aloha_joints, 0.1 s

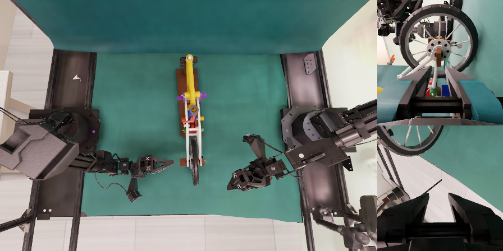R joints 29 -12 47 12 8 98, -205 -128 153, -38 62 -68, 3 -73 -68, 29. L joints -38 30 54 -42 -85 92, -128 77 86, 6 -100 -1, -4 1 -100, 20. Camera -150 25 793, 22 -2 -97, 0 -100 2
[-0.666, 0.517, 0.946, -0.725, -1.475, 1.605, 0.33, 0.505, -0.214, 0.817, 0.203, 0.143, 1.715, 0.48]

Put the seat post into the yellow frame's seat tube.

[-0.666, 0.517, 0.946, -0.725, -1.475, 1.605, 0.34, 0.519, -0.204, 0.830, 0.203, 0.283, 1.812, 0.48]
